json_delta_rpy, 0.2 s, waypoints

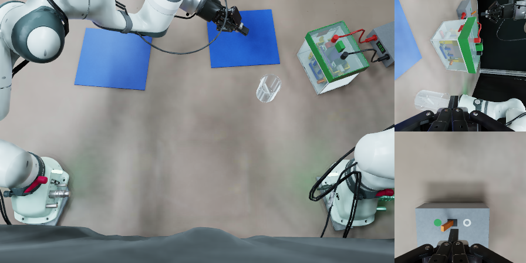R 535 -790 131, 1 1 -100, -92 -38 -1, 0. L 468 -158 201, -33 -87 -36, -12 -34 93, 0. Camera -172 1 1146, 29 0 -96, 1 -100 1

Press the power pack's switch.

{"right": {"position": {"x": -7.4, "y": 0.2, "z": 5.9}, "rotation": {"roll": -0.4, "pitch": 0.3, "yaw": 0.6}, "grip": 0.01}, "left": {"position": {"x": 0.0, "y": 0.0, "z": -0.1}}}
